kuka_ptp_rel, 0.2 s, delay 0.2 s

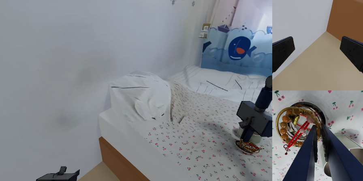R joints -25 50 67 -53 40 113 -99, 583 -542 60, 0 0 -100, 100 0 0, 7. L joints -78 -89 104 -102 18 45 -21, 572 388 -200, 73 1 -68, 1 -100 -1, 86. Torso joints 138. Base. Camera 107 -1 561, 90 0 -44, 0 -100 0

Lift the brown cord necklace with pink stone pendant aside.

R: PTP_REL {A1 -0.65, A2 -1.56, A3 0.26, A4 -1.48, A5 0.92, A6 0.80, A7 -0.01}
R: GRIP(2.9)
